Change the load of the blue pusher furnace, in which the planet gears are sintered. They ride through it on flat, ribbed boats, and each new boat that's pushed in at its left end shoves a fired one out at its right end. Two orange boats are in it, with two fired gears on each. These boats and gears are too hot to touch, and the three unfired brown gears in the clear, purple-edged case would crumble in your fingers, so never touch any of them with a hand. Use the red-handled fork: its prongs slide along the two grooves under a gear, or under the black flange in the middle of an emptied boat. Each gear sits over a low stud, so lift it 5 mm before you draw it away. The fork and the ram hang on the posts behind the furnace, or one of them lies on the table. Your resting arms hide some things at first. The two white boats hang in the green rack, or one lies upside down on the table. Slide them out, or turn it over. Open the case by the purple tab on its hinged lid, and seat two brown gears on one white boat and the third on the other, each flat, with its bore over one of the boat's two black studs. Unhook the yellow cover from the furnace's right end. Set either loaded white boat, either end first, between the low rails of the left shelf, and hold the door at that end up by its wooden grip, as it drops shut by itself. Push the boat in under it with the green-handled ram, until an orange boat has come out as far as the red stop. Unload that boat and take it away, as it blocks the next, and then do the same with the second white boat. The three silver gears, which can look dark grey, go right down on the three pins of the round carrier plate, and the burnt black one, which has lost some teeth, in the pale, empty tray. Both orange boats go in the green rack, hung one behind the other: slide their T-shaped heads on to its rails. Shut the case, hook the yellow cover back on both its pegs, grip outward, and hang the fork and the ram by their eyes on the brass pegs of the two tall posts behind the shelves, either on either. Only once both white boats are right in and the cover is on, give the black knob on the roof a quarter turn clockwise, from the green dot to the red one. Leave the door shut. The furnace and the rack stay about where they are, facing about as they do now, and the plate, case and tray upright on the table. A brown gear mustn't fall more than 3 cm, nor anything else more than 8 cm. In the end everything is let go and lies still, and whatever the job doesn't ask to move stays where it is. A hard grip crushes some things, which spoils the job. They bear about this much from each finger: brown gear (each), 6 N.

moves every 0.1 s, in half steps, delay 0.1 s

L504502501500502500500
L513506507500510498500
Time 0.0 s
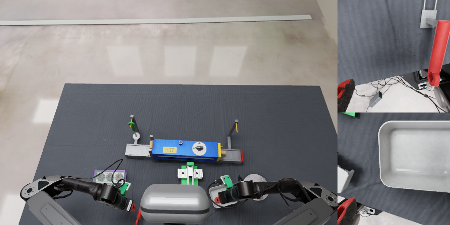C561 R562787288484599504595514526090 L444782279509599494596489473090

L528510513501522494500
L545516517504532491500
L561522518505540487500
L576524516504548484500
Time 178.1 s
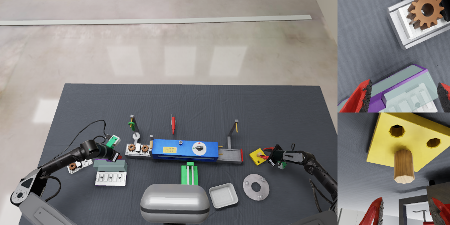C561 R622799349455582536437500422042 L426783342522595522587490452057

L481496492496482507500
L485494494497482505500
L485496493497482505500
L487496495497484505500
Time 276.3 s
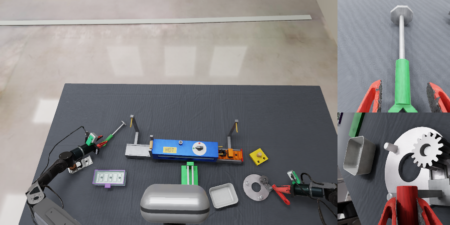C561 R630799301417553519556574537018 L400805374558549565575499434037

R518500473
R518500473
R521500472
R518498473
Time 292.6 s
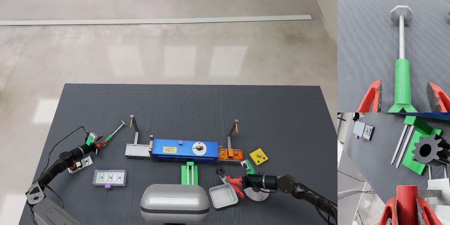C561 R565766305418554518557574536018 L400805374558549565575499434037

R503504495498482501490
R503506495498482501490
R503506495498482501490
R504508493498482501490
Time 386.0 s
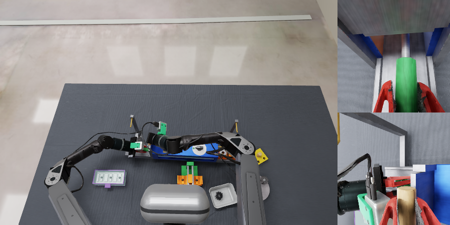C561 R472764356451577542583556495017 L463797354574567505493516401018

L433504505500496508490
L433504507501496506490
L433504507499496506490
L433504505499496506490
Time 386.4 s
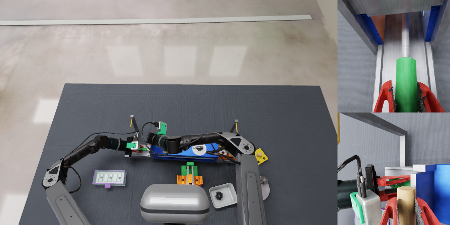C561 R472764356451577542583556495017 L457797354574568505492516402018

L433504505499496506490
L433504505499496506490
L433502505499496506490
L434502503499496506490
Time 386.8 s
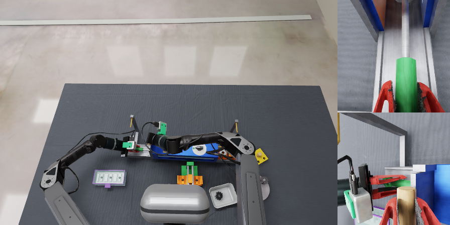C561 R472764356451577542583556495017 L453797355574568505492516402018

L434502503499496506490
L434502503499496506490
L432502503499496506490
L432502503499496506490
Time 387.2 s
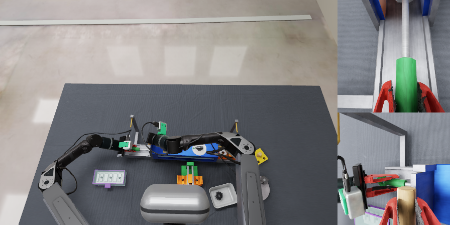C561 R472764356451577542583556495017 L447797355574568505492515402018

L434502503499496506490
L434502503499496506490
L434500503499496506490
L434500501501496506490
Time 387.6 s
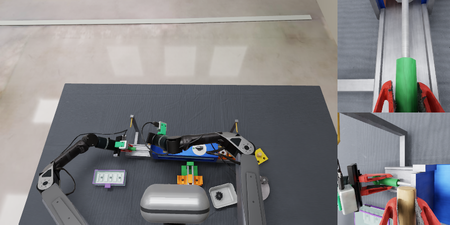C561 R472764356451577542583556495017 L442797355573568504492515401018

L436498502501496504490
R499510494 L436494504499494504490
R500518492498498500490 L436492504499494506490
R499528494 L444484501499496506490
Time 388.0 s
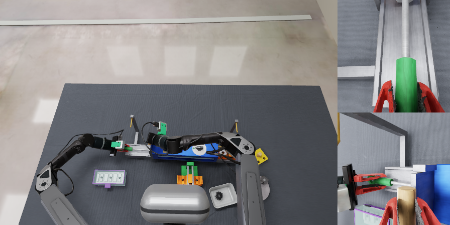C561 R472764356451577542583556495017 L438797355573568505492515402018

R501536494 L454478502499496504490
R501536496 L458478503501496504490
R501536494 L459476501501496504490
R499538494 L459474499499496506490
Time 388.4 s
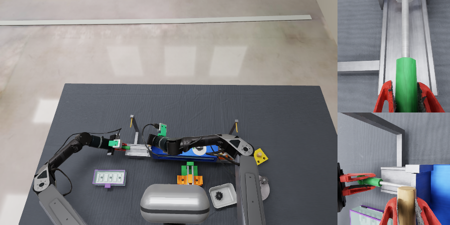C561 R472769356451576541583556495017 L435794356573568505492516402018

R499536494 L459478499499496506490
R499536494 L459478501501496504490
R501538494 L459476501501496504490
R501536494 L459478501501496504490
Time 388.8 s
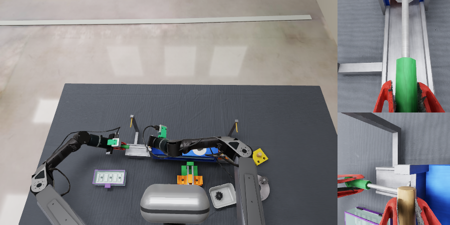C561 R472774356451576542583556495017 L435790356573568505492516402018

R501530494 L461486499501496504490
R499526494 L464494498499496506490
R501520494499500498517 L464498498499496506490
R501514494499500498517 L463496500
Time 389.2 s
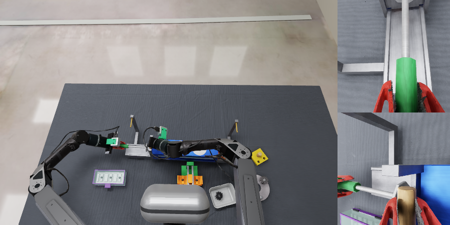C561 R473778355451577541583555495019 L434788356573569505492516402018

R499508498498500500513 L465496500
R501500515 L465498500
R501502515 L473498500
R503502515 L484500500
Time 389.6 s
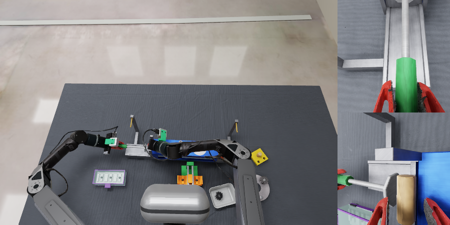C561 R472779353451578539583555495032 L432788356572569506493515401018

R502502509 L490500500
R507490504
R511480498
R509476498
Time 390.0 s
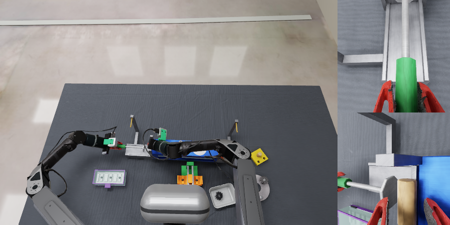C561 R472779353451578539583555495032 L430788356571570506493515401018

R508472500
R510472500
R509472498
R506474499502500500508
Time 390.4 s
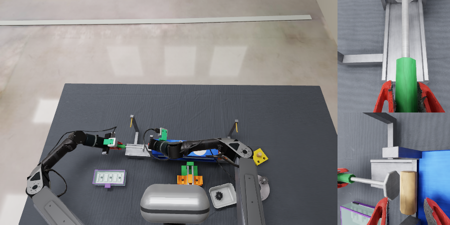C561 R474774352451578539583555495032 L430788356571570506493515401018

R504476501502500500508
R503476503
R503478503
R503480503
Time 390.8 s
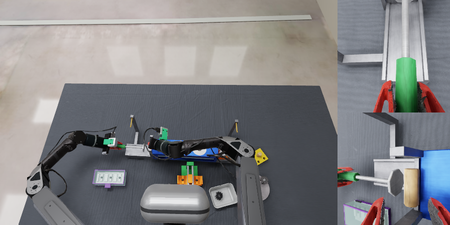C561 R474771352451578539583555495040 L430788356571570506493515401018

R502482500
R502482500
R501482502
R501484502
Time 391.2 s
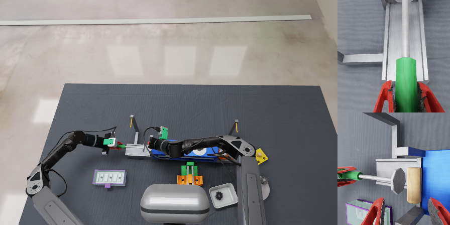C561 R474769351451578539583555495040 L430788356571570506493515401018

R501484502
R501486502
R503486503
R502488500
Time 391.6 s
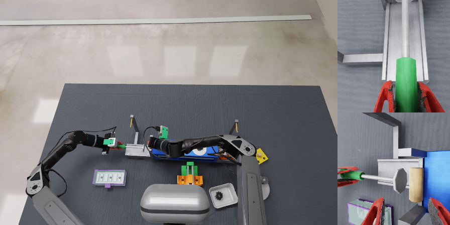C561 R474768351451578539583555495040 L430788356571570506493515401018

R502488500
R501488502
R501486502
R501486502
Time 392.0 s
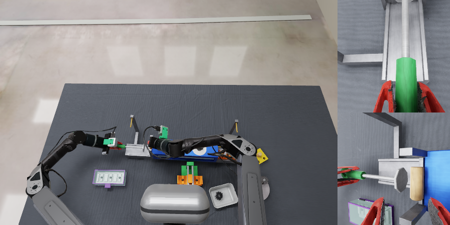C561 R474767351451578539583555495040 L430788356571570506493515401018

R501486502
R501488502
R501488502
R502488500
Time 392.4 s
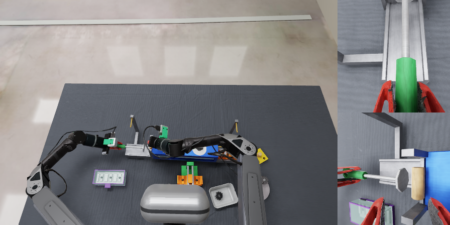C561 R474766351451578539583555495040 L430788356571570506493515401018

R502486500
R501488502
R501490502
R501492502
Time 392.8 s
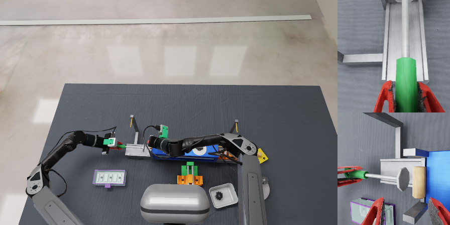C561 R474765351451578539583555495040 L430788356571570506493515401018

R501492502
R501492502
R501492502
R502496500
hold
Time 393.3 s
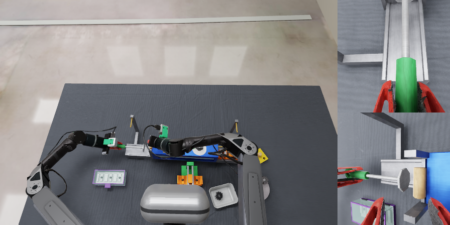C561 R475764351451578539583555495040 L430788356571570506493515401018

hold
hold
R505502495
R518512477504494499500
R533524454508488500500
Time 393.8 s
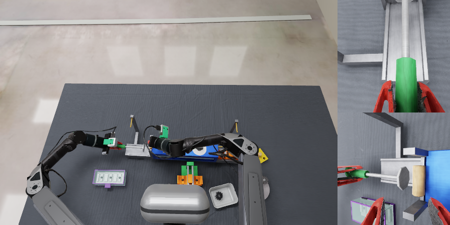C561 R476764350450577540583555498040 L430788356571570506493515401018

R546534433510484502500
R556534418511484505500
R559526415511484507500
R554516416508486508500
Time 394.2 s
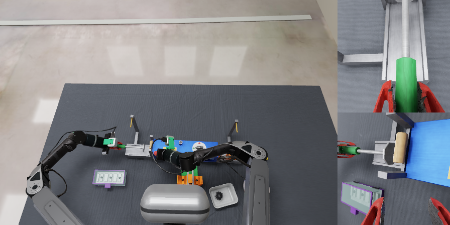C561 R485769334443571540581557513040 L430788356571570506493515401018

R547508431507490506500
R531504456505494503500
R514504483
R503504495
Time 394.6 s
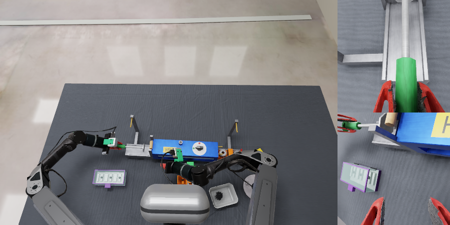C561 R491770325439568540578559519040 L430788356571570506493515401018

hold
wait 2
R501508496500498502500
R504524484499498506500
R512548468500498510500
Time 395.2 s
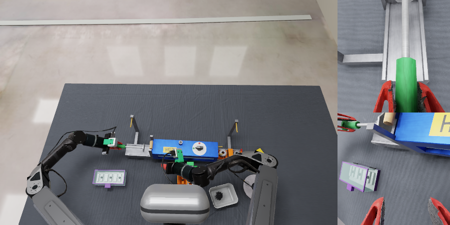C561 R491771325438567540578560520040 L430788356571570506493515401018

R520568449499498512500
R528580431497500512500
R535580418499502512500
R538574406499502512500
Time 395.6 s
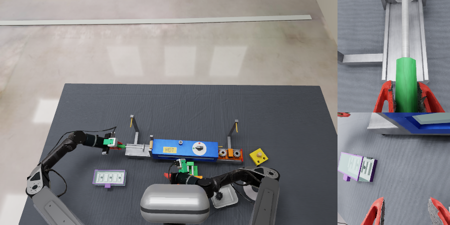C561 R495783315432561541572566522040 L430788356571570506493515401018

R541564401500504510500
R542550405500504508500
R537538412499502506500
R532524432501502502500
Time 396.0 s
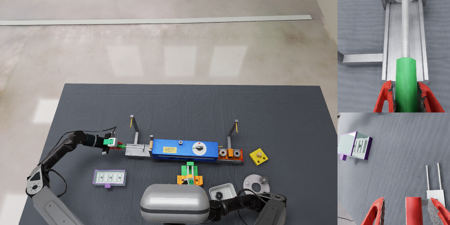C561 R503794294428554544567571522040 L430788356571570506493515401018

R520512457
R508506481
R501502496
hold
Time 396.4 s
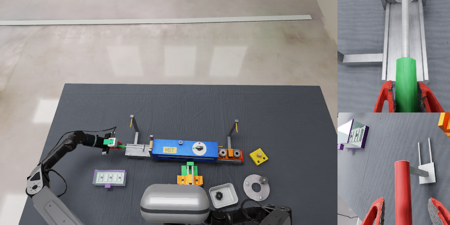C561 R505796288429554544567571522040 L430788356571570506493515401018

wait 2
R492504506
R483510512
R485508513502502500500
R481506512
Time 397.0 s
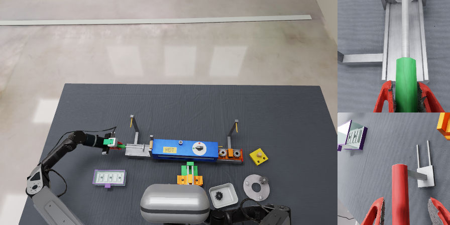C561 R504797290429554545568570522040 L430788356571570506493515401018

R479510512
R477514511
R477512511
R477512511
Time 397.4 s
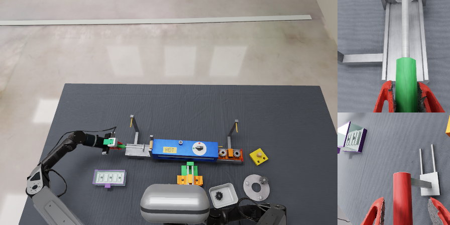C561 R501800292429554546568570523040 L430788356571570506493515401018

R477512511
R484506507
R491504504
R493502503
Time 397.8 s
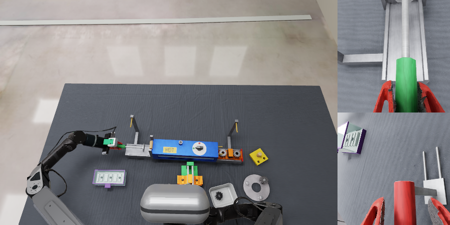C561 R498802294429553546568570523040 L430788356571570506493515401018

R493502503
R493502503
R495502503
R496500501
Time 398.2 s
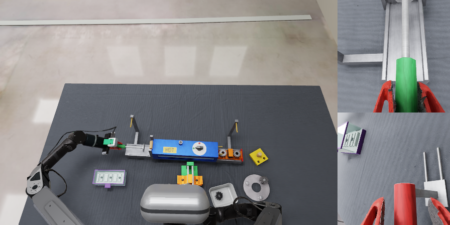C561 R497802294429553546568570523040 L430788356571570506493515401018

R496500501500500502461
R498500501500500502461
R500500502500500500476
R500502502500500498483
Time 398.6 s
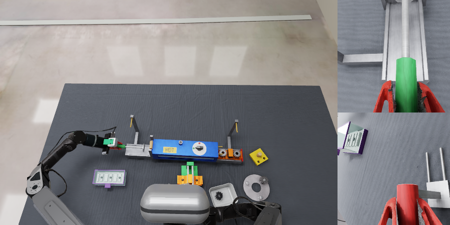C561 R497802294428553546567571523018 L430788356571570506493515401018

R500500500500500500483
R500500500500500500483
R502490499
R500476498
